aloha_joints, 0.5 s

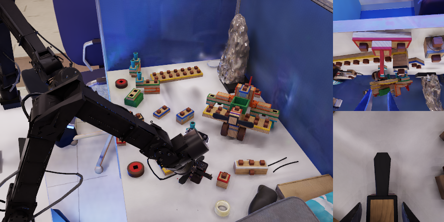R joints -8 114 71 -13 -22 -31, 473 -290 31, 52 32 -79, 52 -85 0, 46. L joints -58 102 64 -14 -33 148, 292 -30 102, 68 -20 -70, 28 96 0, 19. Camera 161 -819 740, 31 71 -63, 92 -40 0
[-1.015, 1.776, 1.119, -0.252, -0.584, 2.586, 0.22, -0.131, 1.997, 1.232, -0.221, -0.379, -0.545, 0.52]

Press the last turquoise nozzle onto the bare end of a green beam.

[-1.015, 1.776, 1.119, -0.252, -0.584, 2.586, 0.23, -0.181, 1.839, 1.203, -0.364, -0.409, -0.588, 0.52]
